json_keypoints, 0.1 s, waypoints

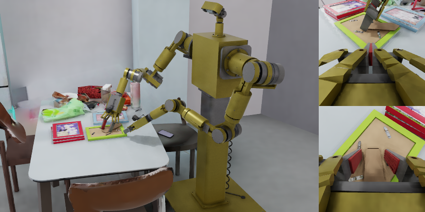R 581 -208 30, 45 28 -85, 54 -84 1, 52. L 486 -125 36, 52 -62 -59, -76 -65 1, 0. Camera 942 1677 861, -32 -88 -34, -94 34 0
{"right": {"points": [527.7, -241.6, 132.1, 562.0, -177.9, 29.8, 600.7, -238.8, 30.3]}, "left": {"points": [424.0, -51.0, 107.1, 478.6, -131.7, 36.3, 493.9, -118.7, 36.2]}}

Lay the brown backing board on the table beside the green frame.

{"right": {"points": [527.5, -241.7, 128.6, 561.2, -177.0, 26.3, 601.3, -240.0, 26.9]}, "left": {"points": [423.9, -51.5, 102.7, 478.8, -131.8, 31.7, 494.0, -118.8, 31.6]}}
